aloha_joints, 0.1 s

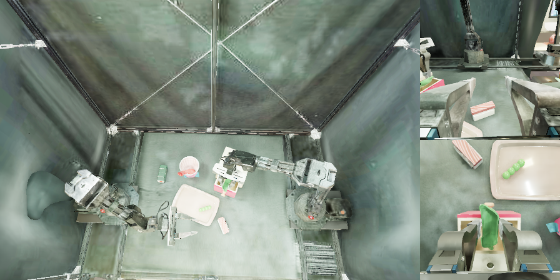R joints -21 13 8 19 70 84, 80 -64 128, -29 10 -95, 35 94 -1, 25. L joints -33 2 59 -37 -67 17, -112 67 199, 1 -100 -1, -100 -1 -1, 39. Camera -221 -1 1237, 44 1 -90, 3 -100 0
[-0.575, 0.039, 1.029, -0.641, -1.172, 0.299, 0.78, -0.366, 0.230, 0.132, 0.332, 1.224, 1.461, 0.49]

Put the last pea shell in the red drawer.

[-0.575, 0.039, 1.029, -0.641, -1.172, 0.299, 0.79, -0.382, 0.238, 0.142, 0.332, 1.215, 1.438, 0.24]
